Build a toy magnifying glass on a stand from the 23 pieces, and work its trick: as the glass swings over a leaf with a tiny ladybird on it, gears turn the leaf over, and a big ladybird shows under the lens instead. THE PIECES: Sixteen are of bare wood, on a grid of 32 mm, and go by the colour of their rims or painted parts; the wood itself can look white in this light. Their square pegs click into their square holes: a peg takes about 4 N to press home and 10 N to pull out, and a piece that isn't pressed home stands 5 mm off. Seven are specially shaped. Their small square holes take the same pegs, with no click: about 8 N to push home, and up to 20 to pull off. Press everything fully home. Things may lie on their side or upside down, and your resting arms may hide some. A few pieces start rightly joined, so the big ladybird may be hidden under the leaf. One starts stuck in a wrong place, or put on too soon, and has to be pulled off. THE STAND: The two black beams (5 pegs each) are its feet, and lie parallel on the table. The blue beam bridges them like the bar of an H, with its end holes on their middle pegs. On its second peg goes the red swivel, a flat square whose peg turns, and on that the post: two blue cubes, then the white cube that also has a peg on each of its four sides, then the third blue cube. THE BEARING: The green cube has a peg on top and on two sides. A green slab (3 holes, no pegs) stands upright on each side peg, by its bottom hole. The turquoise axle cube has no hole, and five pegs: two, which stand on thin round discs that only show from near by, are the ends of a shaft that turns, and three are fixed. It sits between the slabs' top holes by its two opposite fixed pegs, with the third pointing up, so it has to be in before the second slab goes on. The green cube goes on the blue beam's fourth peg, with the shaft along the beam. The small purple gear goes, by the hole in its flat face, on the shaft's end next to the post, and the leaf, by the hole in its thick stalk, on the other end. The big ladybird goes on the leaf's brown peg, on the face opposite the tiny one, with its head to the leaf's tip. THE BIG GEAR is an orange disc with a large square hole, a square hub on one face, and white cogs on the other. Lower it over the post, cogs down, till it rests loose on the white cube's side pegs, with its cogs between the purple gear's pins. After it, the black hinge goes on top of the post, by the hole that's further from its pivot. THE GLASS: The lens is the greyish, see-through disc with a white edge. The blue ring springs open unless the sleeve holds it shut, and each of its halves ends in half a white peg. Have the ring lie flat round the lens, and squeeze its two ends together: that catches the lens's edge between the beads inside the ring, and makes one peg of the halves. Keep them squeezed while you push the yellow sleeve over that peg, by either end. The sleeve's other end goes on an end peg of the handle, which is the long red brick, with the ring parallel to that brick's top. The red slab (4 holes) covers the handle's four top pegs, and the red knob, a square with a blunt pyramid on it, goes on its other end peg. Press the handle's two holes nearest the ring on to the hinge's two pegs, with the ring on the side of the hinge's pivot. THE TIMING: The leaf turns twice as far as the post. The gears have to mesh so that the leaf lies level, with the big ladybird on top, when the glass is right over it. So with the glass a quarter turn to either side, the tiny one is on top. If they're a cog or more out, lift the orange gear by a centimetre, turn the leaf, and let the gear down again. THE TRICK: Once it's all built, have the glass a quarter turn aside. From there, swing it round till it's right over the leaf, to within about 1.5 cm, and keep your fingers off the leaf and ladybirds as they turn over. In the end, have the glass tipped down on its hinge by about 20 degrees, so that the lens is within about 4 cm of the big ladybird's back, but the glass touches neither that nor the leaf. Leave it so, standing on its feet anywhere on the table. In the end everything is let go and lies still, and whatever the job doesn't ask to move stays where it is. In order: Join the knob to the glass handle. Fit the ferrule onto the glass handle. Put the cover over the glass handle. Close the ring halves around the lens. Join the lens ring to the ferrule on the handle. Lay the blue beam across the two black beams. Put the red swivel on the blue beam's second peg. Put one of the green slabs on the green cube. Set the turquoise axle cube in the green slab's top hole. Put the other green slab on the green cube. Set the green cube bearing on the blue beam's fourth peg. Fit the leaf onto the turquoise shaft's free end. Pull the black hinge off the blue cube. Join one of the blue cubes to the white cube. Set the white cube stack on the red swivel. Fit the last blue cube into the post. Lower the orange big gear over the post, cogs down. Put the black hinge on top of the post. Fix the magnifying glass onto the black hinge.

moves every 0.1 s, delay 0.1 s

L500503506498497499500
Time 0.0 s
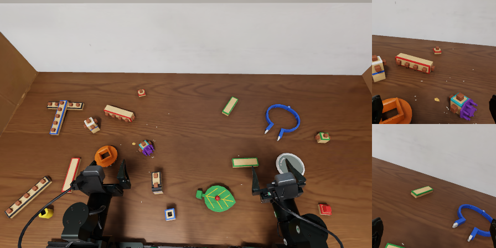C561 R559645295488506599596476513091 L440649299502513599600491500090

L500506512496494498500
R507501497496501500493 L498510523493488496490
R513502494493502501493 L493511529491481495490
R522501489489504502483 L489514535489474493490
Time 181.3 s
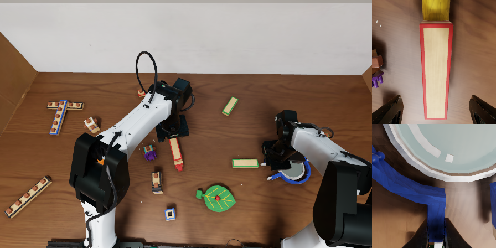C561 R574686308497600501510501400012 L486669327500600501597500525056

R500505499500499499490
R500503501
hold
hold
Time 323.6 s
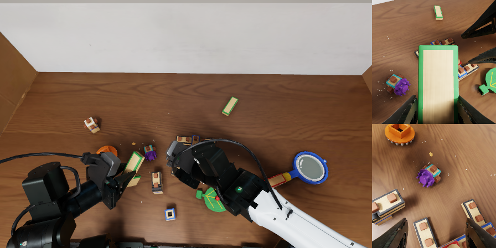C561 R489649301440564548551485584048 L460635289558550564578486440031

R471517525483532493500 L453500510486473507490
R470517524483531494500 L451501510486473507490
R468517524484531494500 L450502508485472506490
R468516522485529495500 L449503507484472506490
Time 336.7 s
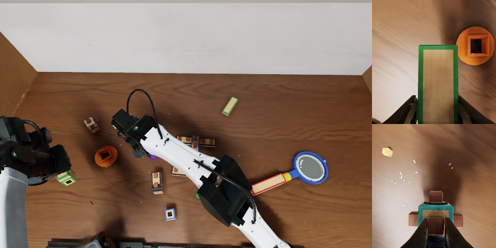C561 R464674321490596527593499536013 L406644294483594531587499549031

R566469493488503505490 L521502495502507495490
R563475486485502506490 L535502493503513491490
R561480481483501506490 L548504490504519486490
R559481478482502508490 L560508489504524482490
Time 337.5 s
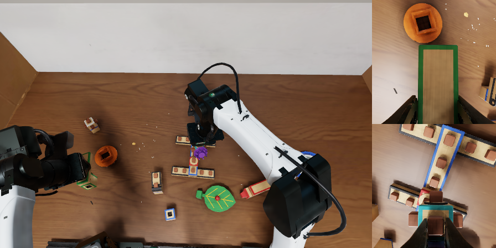C561 R512657316483599497597517518013 L427643291512591539595478522031

R543481460478507519490 L571506488506529476490
R531483456478509521490 L571505487506529476490
R521485455479510523490 L571503486506528475490
R507488453481512524490 L570502486506528475490
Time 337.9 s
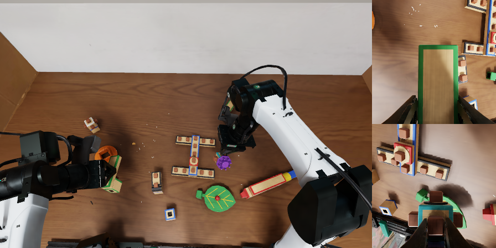C561 R529653304468592478594533499013 L447644289540584536591459494031

R498490453482513525490 L568501486506527475490
R485493454483515526490 L568500483505527475490
R477496456484516526490 L567500481504526475490
R469498462486515523490 L566501480501526475490
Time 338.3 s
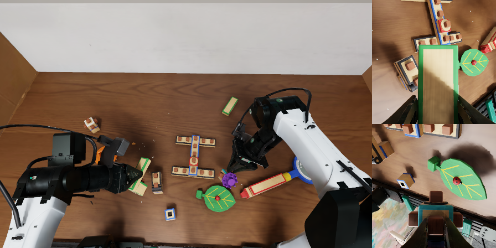C561 R530652290446578468584549479013 L467644288565571527575445464031

R465499468487515520490 L564503478498525475490
R468498475488512516490 L559504477495523476490
R472497478488509513490 L553505475493522479490
R481496485490507509490 L542507474492517483490
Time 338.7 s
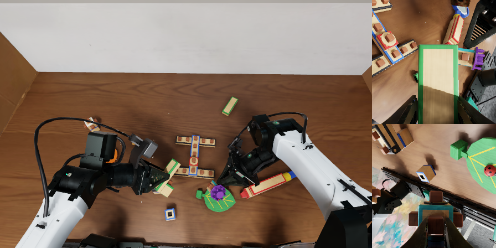C561 R522655283431566471572561467013 L487643286584553513550436441031

R489495488492505506490 L532510474491513487490
R493495490494504505490 L523513473491508491490
R495496491496502504490 L518514474492505494490
R496496492496502504490 L513516476491503497490
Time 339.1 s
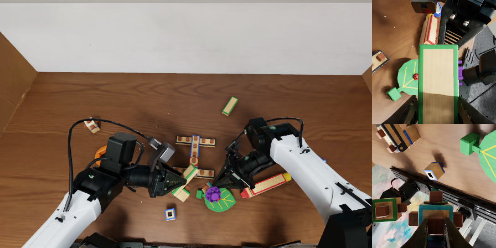C561 R520654282428563471569562462013 L498644283590543502534432435031

R496495494497502504490 L509517480491501499490
R496495494497502504490 L504516485492500500490
R497495494497502504490 L500514488493500501490
R497495494497502504490 L498511489495500500490
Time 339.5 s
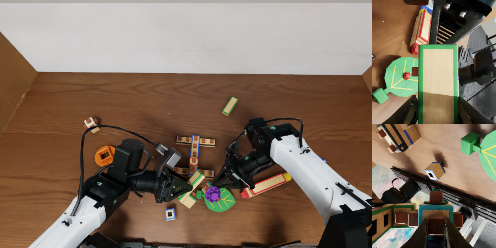C561 R520654282427562471569562461013 L502646280591541499532429437031

R496495494497502504490 L499509490496501500490
R496496494498501504490 L499509489497501500490
R496496494497501504490 L498509489497501500490
R497496494497502504490 L498509489497502500490
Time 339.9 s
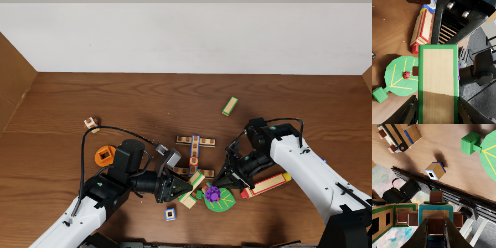C561 R519654282427562471568562461013 L502647280591541500532428439031

R497496494498502504490 L498509490497502500490
R496496494498501503490 L498509490497502500490
R496496493497501503490 L498509490497502500490
R497496493497502503490 L498509490497502500490
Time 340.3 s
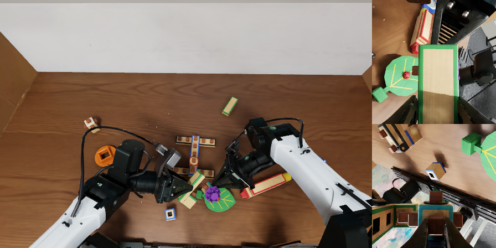C561 R519654282427562471568562461013 L502647280591541500533428439031

R497496494497502503490 L498509490497502500490
R497496494497501503490 L498509490497502500490
R497496494497501504490 L498509490497502500490
R497496494498501504490 L499507491
R497497494498501504490 L500503493
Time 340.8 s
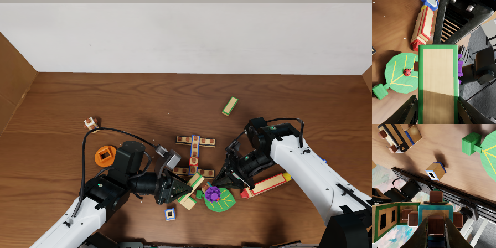C561 R519654282427562471568562461013 L501649279591542499533427440031

R496495491496502505490 L500500495
R495494488494502507490 L500499495
R495494488494502507490 L501499495
R496495490495502506490 L501499495
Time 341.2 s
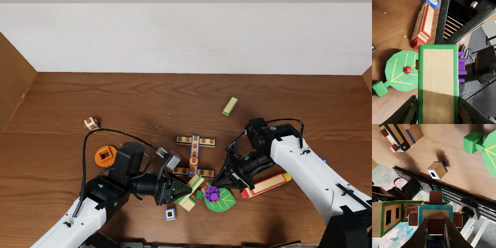C561 R519654281426561471567562460013 L501649278591542499533427440031

R497495491496502505490 L500499495
R498497493498501503490 L500499495
R499499496500500501490 L501499495
R499499496 L501499495
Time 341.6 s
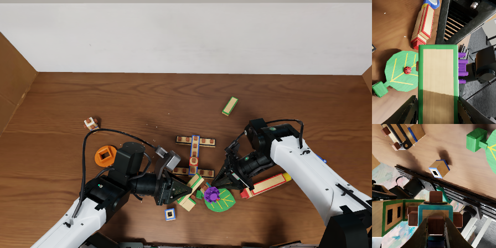C561 R519653281425560471566563459013 L501649278591542499533427440031

R499499496 L500500495
R499498496 L500500495
R499498495 L500500495
R499498495 L500500495
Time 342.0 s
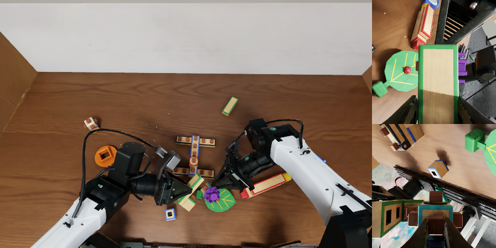C561 R519654281426561471567563460013 L501649278591542499533427440031

R499498495 L501499495
R499498495 L501499496
R498498495 L501499497
R498498496 L500500498
